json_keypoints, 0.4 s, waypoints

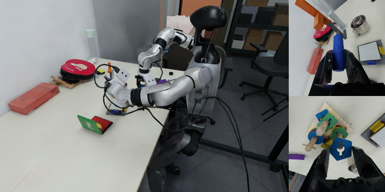R 276 18 112, 10 -14 -99, 67 74 -4, 42. L 383 175 196, 60 -72 -36, -67 -21 -71, 20. Camera -16 792 627, 28 -77 -57, -94 -35 0
{"right": {"points": [263.9, 34.6, 230.0, 255.2, -5.0, 112.9, 296.7, 41.0, 110.6]}, "left": {"points": [311.0, 260.7, 239.0, 369.8, 170.7, 182.1, 396.6, 179.1, 210.5]}}

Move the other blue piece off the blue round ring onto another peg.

{"right": {"points": [267.0, 31.3, 225.0, 263.6, -3.0, 107.6, 295.1, 32.3, 106.0]}, "left": {"points": [310.8, 260.7, 239.0, 373.9, 172.1, 186.4, 392.4, 177.9, 206.1]}}
